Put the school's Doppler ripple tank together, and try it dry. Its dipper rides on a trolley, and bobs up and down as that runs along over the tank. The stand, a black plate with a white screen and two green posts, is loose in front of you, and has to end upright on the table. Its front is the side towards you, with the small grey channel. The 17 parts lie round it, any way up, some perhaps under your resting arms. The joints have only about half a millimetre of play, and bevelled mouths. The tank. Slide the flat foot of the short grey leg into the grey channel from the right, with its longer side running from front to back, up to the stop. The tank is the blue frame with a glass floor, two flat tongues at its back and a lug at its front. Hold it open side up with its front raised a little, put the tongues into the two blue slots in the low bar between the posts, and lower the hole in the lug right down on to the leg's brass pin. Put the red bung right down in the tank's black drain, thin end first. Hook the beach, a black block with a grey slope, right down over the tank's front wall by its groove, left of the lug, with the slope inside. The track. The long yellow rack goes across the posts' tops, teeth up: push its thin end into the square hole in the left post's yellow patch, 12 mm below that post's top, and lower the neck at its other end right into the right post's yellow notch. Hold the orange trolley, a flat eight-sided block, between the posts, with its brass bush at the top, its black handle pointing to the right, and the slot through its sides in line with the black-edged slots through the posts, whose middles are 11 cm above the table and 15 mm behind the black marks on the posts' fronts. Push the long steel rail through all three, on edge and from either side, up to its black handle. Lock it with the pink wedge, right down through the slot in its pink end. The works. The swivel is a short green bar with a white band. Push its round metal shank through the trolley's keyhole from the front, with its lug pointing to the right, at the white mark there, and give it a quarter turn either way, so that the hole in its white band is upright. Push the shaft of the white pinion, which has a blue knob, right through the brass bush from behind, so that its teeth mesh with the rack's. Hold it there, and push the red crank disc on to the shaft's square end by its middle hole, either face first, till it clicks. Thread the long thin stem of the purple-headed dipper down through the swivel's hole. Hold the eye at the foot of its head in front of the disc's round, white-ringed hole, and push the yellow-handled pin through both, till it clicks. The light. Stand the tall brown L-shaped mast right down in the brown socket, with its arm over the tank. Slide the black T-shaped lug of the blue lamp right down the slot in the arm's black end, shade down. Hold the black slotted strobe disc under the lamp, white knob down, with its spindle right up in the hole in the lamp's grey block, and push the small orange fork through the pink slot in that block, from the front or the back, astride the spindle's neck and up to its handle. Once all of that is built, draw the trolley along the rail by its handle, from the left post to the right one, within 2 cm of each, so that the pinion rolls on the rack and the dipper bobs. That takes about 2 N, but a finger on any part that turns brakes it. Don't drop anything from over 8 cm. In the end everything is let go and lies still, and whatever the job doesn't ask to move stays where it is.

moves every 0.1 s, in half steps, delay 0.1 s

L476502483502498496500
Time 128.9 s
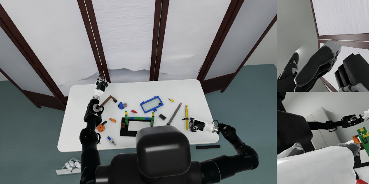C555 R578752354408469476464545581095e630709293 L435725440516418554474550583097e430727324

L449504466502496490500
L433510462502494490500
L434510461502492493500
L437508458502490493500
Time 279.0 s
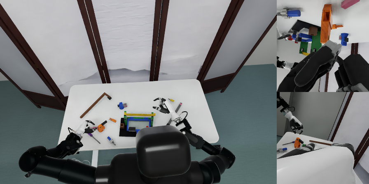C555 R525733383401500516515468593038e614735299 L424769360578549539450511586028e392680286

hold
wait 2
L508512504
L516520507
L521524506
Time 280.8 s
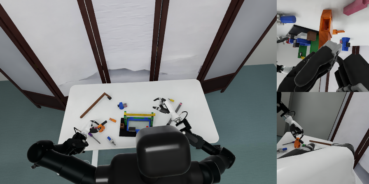C555 R525733383401500516515468593038e614735299 L430776363578550539450511586028e393686295

hold
hold
hold
L502500499500500500469
L502500499500500500469
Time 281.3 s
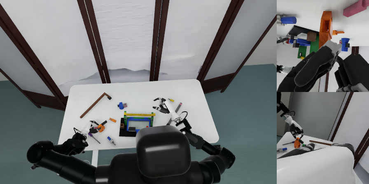C555 R525733383401500516515468593038e614735299 L429776363578550539450511586022e393686294

L500500500500500500490
L500500500500500500489
L500500500500500500489
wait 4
R512502493503498487496 L492478496
R525506483505494475500 L485456491
R534522478507492455500 L492438494503502500490
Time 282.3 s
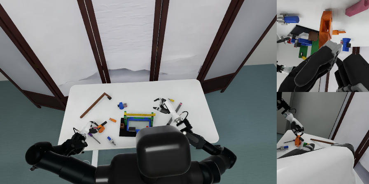C555 R526733382401506515512466593038e616732299 L429774362578550538450512586016e392685291

R536536478510492443500 L503432495504506499490
R536538481511490437500 L533428493503514497490
R532542482509488436500 L556428490503518497490
R530540486509486436500 L581438501504520499490
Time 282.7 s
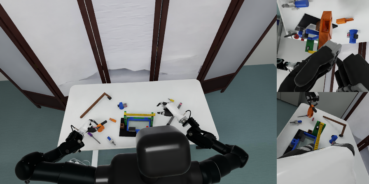C555 R532742377411544509489461591038e624720298 L433762359581550531457513590016e390681280

R528538487511486437500 L595450513504522499490
R525534487513486437500 L608464518502526499490
R523536487513486437500 L609474522500526500490e522488578
R521536488512484439500 L609480522501526502490e529494583
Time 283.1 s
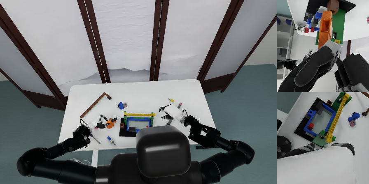C555 R538753373441580505462467586038e626710301 L452752362585549520472511595016e392678286

R518536488513484440500 L604494516498524501490
R515536487515482439500 L606488522498524501490
R509540485513480440500 L609484522498526501490
R506542488513478443500 L609482522501526502490
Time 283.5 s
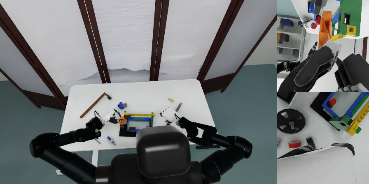C555 R544764370484598508440484578038e624708307 L474749366587549505488511599016e400676302

R503546487514478445500 L609482522501526502490
R502552490516478443500e456538544 L602490517498524501490
R498556488516478443500e447544546 L595498513500522500490
R500562487510484453500 L577518496500520500490e544520547
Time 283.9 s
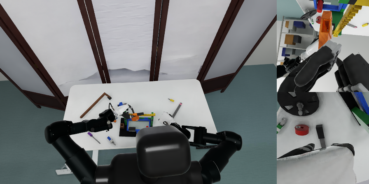C555 R549775368527595519427507568038e617712315 L494745371587549491505511599016e411675315

R497550497511488463500 L563536482500518500490
R498536501508494481500 L545556473498516501490
R496524501 L541564471498516501490
R503518503 L525548487498510501490
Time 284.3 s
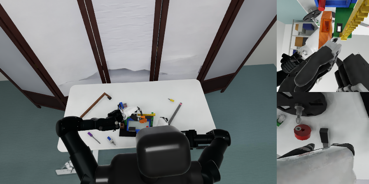C555 R549785367545585527425519563038e609718321 L506752368585549480517510598016e418680322

R504514502e498490507 L517526505
R500506500e496488508 L509510514
R498494507 L504504512
R498496504 L504500507
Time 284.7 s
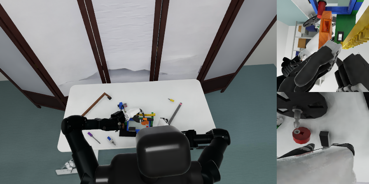C555 R550787367545585526425520563038e609718321 L509758369584549477520511597016e421683326

L503498503
hold
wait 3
R505514503
R509526505
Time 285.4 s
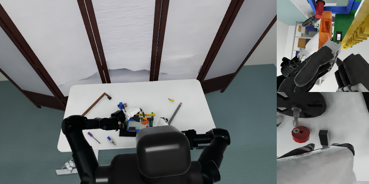C555 R550787368545585527425519563038e609717321 L509757369584549477520511597016e422684326

R511528504
R504518499
R503514500
R503514500
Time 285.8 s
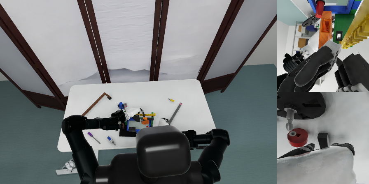C555 R552791369545585527425519564038e609718321 L509757369584549477520511597016e422683326

R504516499
R503516500
R503514500e497496505
R503512500e497494505
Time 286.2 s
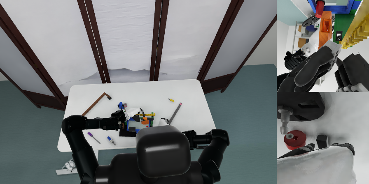C555 R552794369545585527425520563038e608719321 L509757369584549477520511597016e422683326

R502506506
R501504502
hold
hold
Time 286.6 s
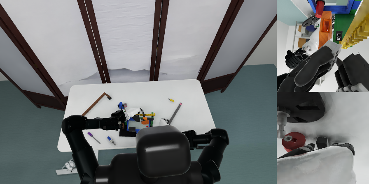C555 R553795369545585527425519564038e608718321 L509757369584549477520511597016e422683326

hold
R499502498500500500463
R500502500500500500463
R500500500500500500482
R500500500500500500482
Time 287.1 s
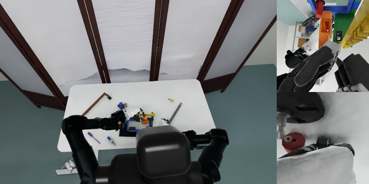C555 R553796369545585527425519563022e608718321 L509757369584549477520511597016e422683325

R500500500500500500482
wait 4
R499486498 L502472499
R495472497 L500442497
R494460499 L497424500
R497472503 L497450503
R504462512504504507490 L497434500
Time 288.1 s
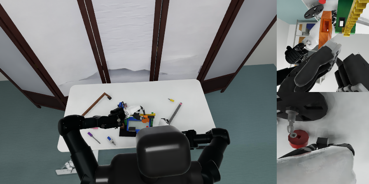C555 R552791368545585526425520563022e609717321 L510747369584549477520511597016e420677322

R508446519504510515490 L496408495
R520448530507512518490 L498400501
R528462534507512518490 L496418501
R532466536505514519490 L496424498
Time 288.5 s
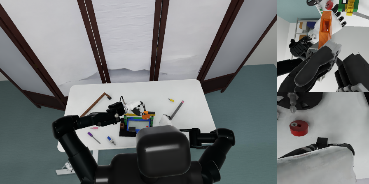C555 R553783372537589526427510568022e613713319 L510731368584549476521511597016e418670317

R522478524503510510490 L497452503
R532476530504512515490e524498473 L497458503
R537464545506518526490e532494463 L496454498
R555470548504522527490 L497490500
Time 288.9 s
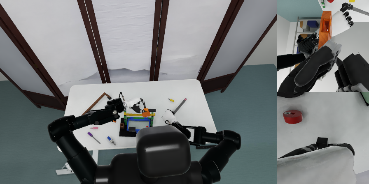C555 R557776379526593526433498574022e618710315 L510720367584549476521511597016e417666314

R550468549506520526490 L496542498
R538476534504514515490 L495548494
R529482526503512513490 L498552494497502500490
R525476531504512517490 L497566497
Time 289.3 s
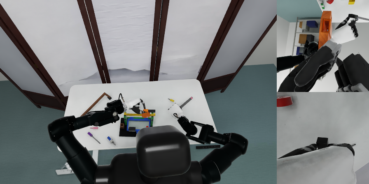C555 R564771387513596527443485581022e622708309 L509725367584549477521510597016e417667315

R533472537505514519490 L496582493
R523484522503508510490e507508487 L499552493
R523484522503508510490e507510487 L499552493
R525486524501512517490 L499564496
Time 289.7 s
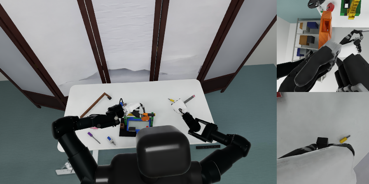C555 R569766393504596529451477584022e624708307 L509736366584549477521510597016e417672318

R529478533504514517490 L498576491
R521484522503508510490 L501550492
R517486517502506509490 L500542497
R515486519502508509490 L500542503
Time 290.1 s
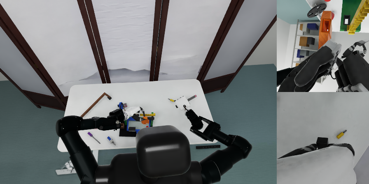C555 R572763397496595530460471587022e625708306 L509747366584549476521510597016e419677322

R517486517504508507490 L497544500
R511488514504504507490 L500534500
R509490511502504506490 L498528501
R509492508 L498520501
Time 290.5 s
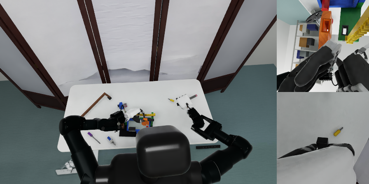C555 R574761400492595531465468588022e625708305 L509754366584549476521510597016e420681324

R508492506503502503490 L498514504
R506492508501502504490 L500508510
R509492508501504504490 L499508511
R508490509 L500508510
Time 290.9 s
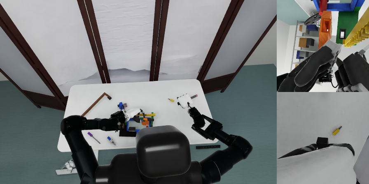C555 R575760401490594532467467589022e625708305 L509756368584549477521510597016e421683325

R508490509503502503490 L500508510
R505492506 L501506507
R504494505 L500504503
R503496503e500508497
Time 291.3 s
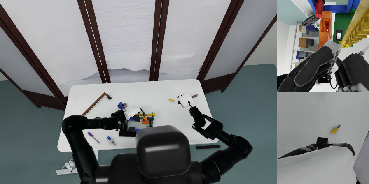C555 R576759402489594532469466589022e625708305 L510757369584549477521510597016e422684326

R503496503e500508497
hold
hold
R500496503
